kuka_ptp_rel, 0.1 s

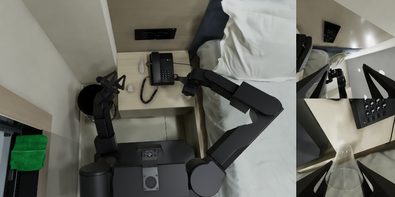R joints -103 50 115 -97 -91 21 73, 427 -246 503, -1 0 -100, 92 -39 -1, 61. L joints 17 2 8 102 116 21 -41, 500 118 562, 67 -61 42, -13 46 88, 85. Camera 50 38 1548, 31 -6 -95, -6 -100 4

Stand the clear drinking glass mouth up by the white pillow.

R: PTP_REL {A1 0.27, A2 0.07, A3 0.13, A4 0.08, A5 0.26, A6 0.08, A7 -0.23}
R: GRIP(50.4)
L: GRIP(86.0)
